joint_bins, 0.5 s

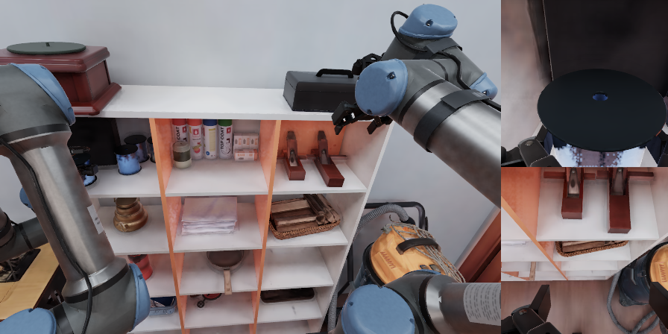R joints -72 -53 -112 -77 81 14, 372 -376 321, 50 -1 -87, 0 -100 2, 88. L joints -51 -120 -132 51 63 9, 622 477 69, 94 16 -31, 17 -99 0, 79. Camera -244 -13 593, 85 -13 -52, -11 -99 6

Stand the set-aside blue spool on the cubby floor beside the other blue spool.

128 128 128 128 128 128 255 131 142 116 125 125 129 110
